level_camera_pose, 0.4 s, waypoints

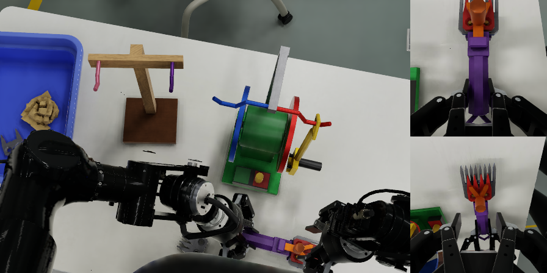R 190 910 133, -28 96 7, -35 -3 -94, 55. L 93 987 155, 48 87 -13, -26 0 -96, 29. Camera 1034, 0 93 36, 100 0 0
R548727283472596507465497406055 L523747289548587487474500404029

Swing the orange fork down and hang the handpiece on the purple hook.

R552726284469594511441490420069 L517739292553584494468514406000
